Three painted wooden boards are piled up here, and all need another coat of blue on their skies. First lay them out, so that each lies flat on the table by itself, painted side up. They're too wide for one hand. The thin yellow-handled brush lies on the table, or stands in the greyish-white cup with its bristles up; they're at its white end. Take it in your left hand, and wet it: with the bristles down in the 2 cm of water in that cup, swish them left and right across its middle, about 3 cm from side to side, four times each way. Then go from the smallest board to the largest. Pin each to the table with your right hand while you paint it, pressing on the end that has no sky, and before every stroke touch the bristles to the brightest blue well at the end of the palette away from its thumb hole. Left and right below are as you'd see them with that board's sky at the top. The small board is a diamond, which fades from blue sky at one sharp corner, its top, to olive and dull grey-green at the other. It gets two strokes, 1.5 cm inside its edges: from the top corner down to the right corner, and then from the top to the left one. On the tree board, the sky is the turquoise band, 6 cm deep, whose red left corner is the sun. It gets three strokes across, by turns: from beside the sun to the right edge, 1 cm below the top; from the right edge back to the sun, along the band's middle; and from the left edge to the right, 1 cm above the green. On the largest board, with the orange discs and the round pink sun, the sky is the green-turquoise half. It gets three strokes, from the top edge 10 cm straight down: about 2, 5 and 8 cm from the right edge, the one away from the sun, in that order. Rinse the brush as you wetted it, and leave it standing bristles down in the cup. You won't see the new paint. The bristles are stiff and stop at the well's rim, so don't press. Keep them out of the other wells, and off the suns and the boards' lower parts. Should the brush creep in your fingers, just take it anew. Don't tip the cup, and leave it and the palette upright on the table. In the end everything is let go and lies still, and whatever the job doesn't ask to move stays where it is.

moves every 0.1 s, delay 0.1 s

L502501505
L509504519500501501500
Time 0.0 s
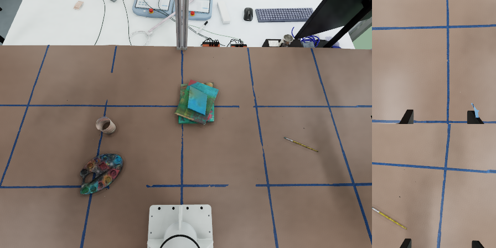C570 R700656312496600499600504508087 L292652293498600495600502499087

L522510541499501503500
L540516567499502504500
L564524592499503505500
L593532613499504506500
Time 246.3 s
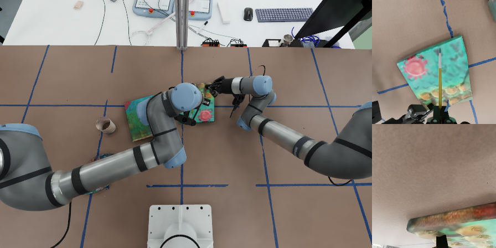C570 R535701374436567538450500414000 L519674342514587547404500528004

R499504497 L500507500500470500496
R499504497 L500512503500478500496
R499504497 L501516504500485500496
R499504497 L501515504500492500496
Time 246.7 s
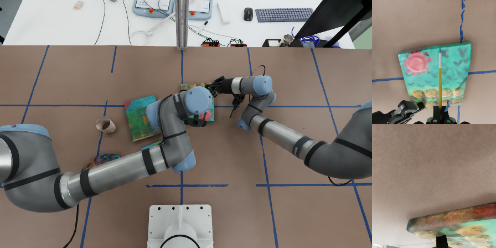C570 R535701374436567538450500414000 L519676343503587549400500506004

R499504497 L501514505500496500496
R499504497 L501511506
R499504497 L501509506
R499504497 L501508507
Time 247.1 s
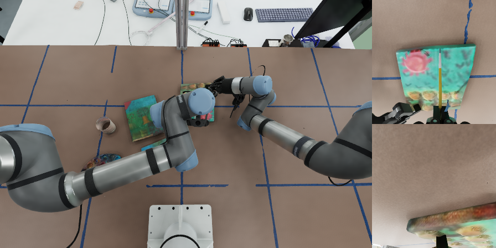C570 R535701374436567538450500414000 L519679344502587549400500503004

R499504497 L501507508
R499504497 L501506508
R499504497 L501504511
R499504497 L502503514
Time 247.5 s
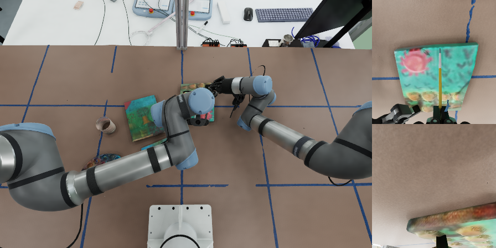C570 R535701374436567538450500414000 L519681346501587549400500503004

R499504497 L501502516
R499504497 L501501518
R499504497 L501500519
R499504497 L501500520
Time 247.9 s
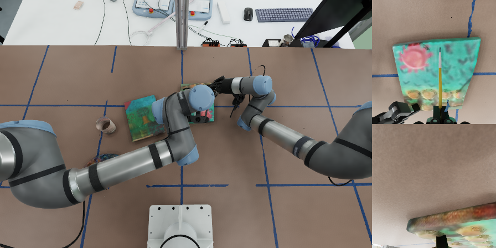C570 R535701374436567538450500414000 L519682350501587549400500503004

R499504497 L502500520
R499504497 L502500520
R499504497 L502500520
R499504497 L501500520
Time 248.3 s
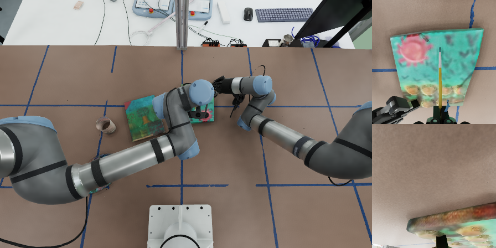C570 R535701374436567538450500414000 L519682354501587549400500503004

R499504497 L501499520
R499504497 L501499520
R499504497 L501499520
R499504497 L501500520
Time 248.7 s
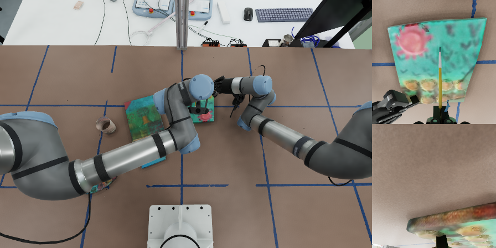C570 R535701374436567538450500414000 L519682359501587549400500503004

R499504497 L501500520
R499504497 L501500519
R499504497 L501500519
R499504497 L502499520
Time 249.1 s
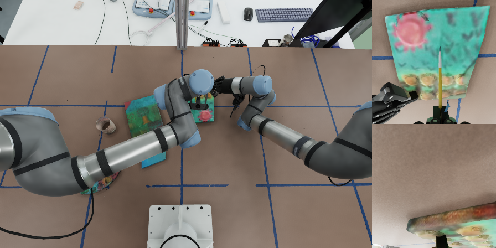C570 R535701374436567538450500414000 L519682363501587549400500503004

R499504497 L502499520
R499504497 L502499520
R499504497 L501499520
R499504497 L501499520
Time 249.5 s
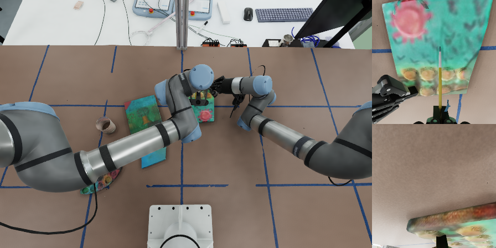C570 R535701374436567538450500414000 L520682368501587549400500503004

R499504497 L501499515
R499504497 L501499510
R499504497 L501494506
R499504497 L501490503
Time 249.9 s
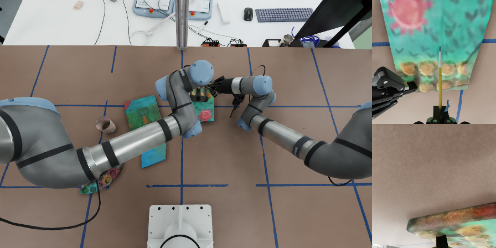C570 R535701374436567538450500414000 L520682371501587549400500503004

R499504497 L501486502
R499504497 L501485501
R498501497 L500487501
R498498497 L499490501
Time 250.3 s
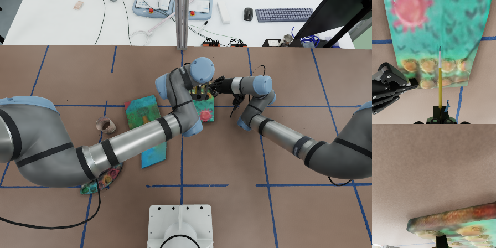C570 R535701374436567538450500414000 L520679372502587549400500503004

R498495497 L498492501
R498493497 L498494500
R498491498 L498495500
R499491499 L499495500
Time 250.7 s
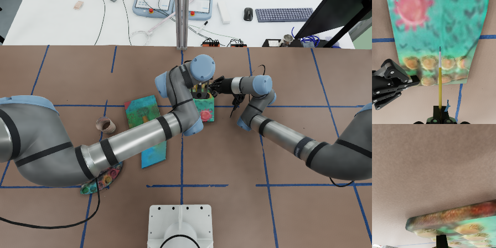C570 R535700374436567537450500414000 L520677372502587549400501503004

R500491500 L499496500
R500491500 L499497500
R499492500 L498497500
R499493500 L498497501
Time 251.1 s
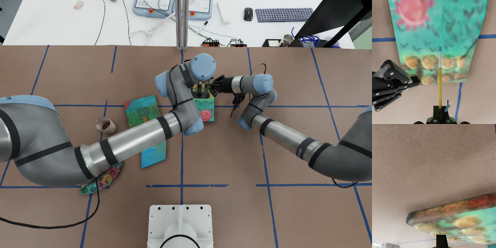C570 R535698374436567537450500414000 L520676372502587549400500503004

R499494500 L498498501
R499494500 L498498501
R500495500 L498498500
R500495500 L499498500
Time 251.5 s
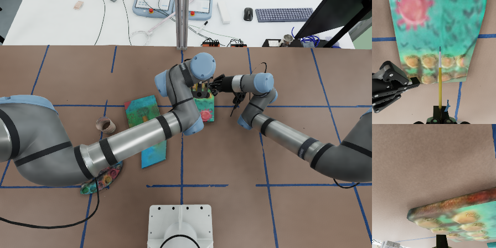C570 R534696374436567537450500414000 L520675372502587549400500503004

R500495500 L498499500
R500496500 L498499500
R499496500 L498499500
R499496500 L498499500
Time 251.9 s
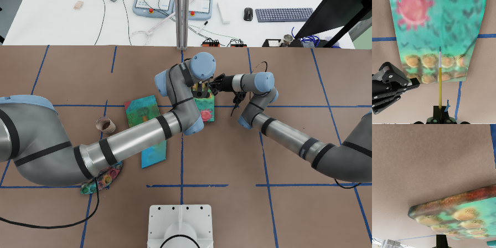C570 R535696374436567537450500414000 L520675372502587549400500503004

R499496500 L499498500
R499495500
R500495500 L500498501
R500496500
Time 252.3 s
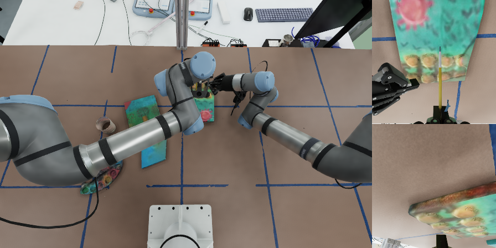C570 R534694374436567537450500414000 L520674372502587549400500503004

R500497499
R500498499
hold
hold
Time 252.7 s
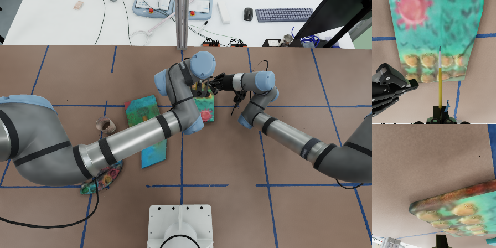C570 R534694374436567537450500414000 L520674372501587549400500503004

hold
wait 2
L498500500500501500496
L489504503500503498496
L476507505500507496496
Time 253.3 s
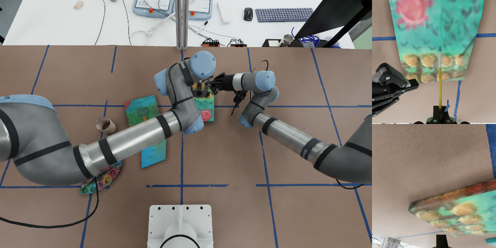C570 R534694374436567537450500413000 L520674372502587549400500503004

L459511508501512493496
L441512508501517490496
L424509505503523488496
L407502498504528486496
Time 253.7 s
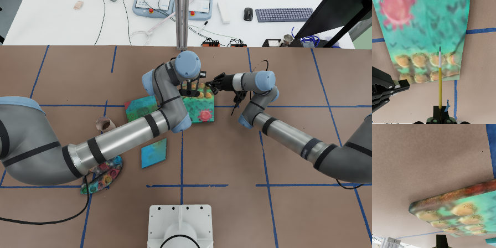C570 R535694374436567537450500413000 L510676374512587548401507514004

L393492488507532485496
L381479474509536485496
L405479475508529489496
L400469462510531489496
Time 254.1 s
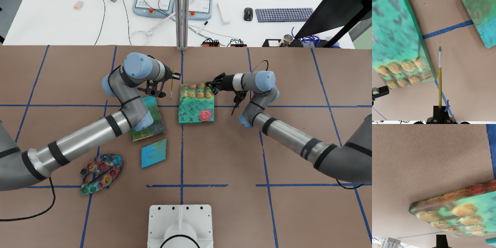C570 R535694374436567537450500413000 L485674371536581546410517540004

L395458448513533489496
L416464455511526492496
L408454440514529491496
L404446426516531492496
